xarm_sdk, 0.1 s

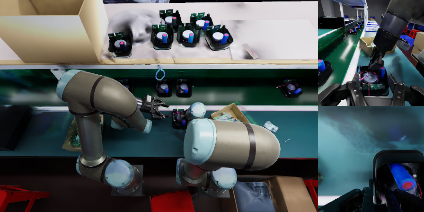R 372 -129 34, 34 0 -94, 0 100 0, 13. L 369 11 123, -2 -91 -40, -100 2 1, 65. Camera -126 37 1038, 50 2 -86, 2 -100 -2
right.set_servo_cartesian([372.4, -128.7, 33.8, -179.8, 19.9, -179.9])
right.set_gripper_position(128)
left.set_servo_cartesian([368.8, 10.5, 123.0, 178.7, -66.2, -90.0])
left.set_gripper_position(627)

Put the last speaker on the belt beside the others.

right.set_servo_cartesian([372.2, -128.7, 33.7, -179.8, 19.9, -179.9])
right.set_gripper_position(119)
left.set_servo_cartesian([368.7, 10.6, 123.0, 178.6, -66.2, -89.8])
left.set_gripper_position(623)
